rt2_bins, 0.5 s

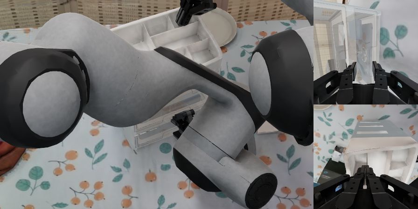R 663 -83 251, -15 34 -93, -92 -38 0, 2. L 524 -70 50, 78 35 -52, -48 -20 -85, 30. Camera -121 2 965, 61 -2 -79, -4 -100 0

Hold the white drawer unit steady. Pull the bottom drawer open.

0 128 128 128 128 128 128 254 102 117 128 123 138 128 166
